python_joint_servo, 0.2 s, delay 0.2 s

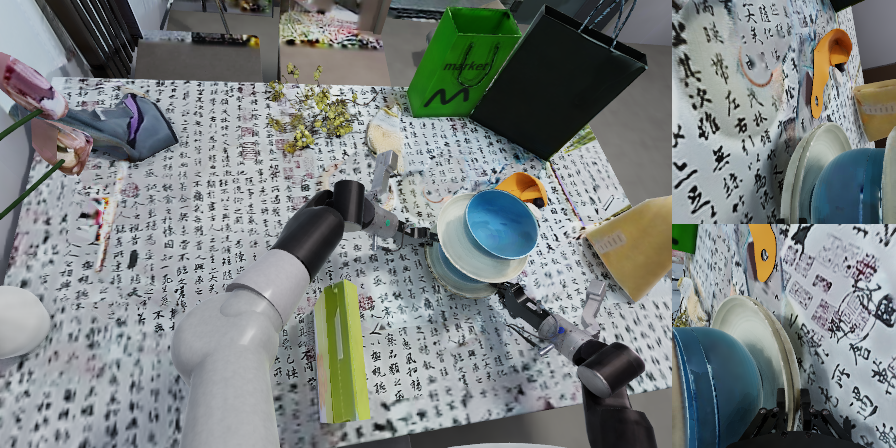R joints -33 11 25 -120 100 38 -33, 352 -308 46, 75 22 -62, -51 -39 -76, 13. L joints -57 3 73 -41 -106 53 -8, 462 -158 51, -4 -82 -57, -22 -55 81, 12. Camera 156 206 794, 42 -20 -88, -10 -98 17
right.servo_j([-0.568, 0.196, 0.431, -2.090, 1.738, 0.666, -0.574])
right.gripper.move(0.013)
left.servo_j([-1.001, 0.049, 1.266, -0.712, -1.856, 0.922, -0.131])
left.gripper.move(0.012)

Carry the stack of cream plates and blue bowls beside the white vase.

right.servo_j([-0.567, 0.202, 0.430, -2.100, 1.747, 0.667, -0.579])
right.gripper.move(0.000)
left.servo_j([-1.002, 0.065, 1.256, -0.740, -1.870, 0.928, -0.107])
left.gripper.move(0.000)
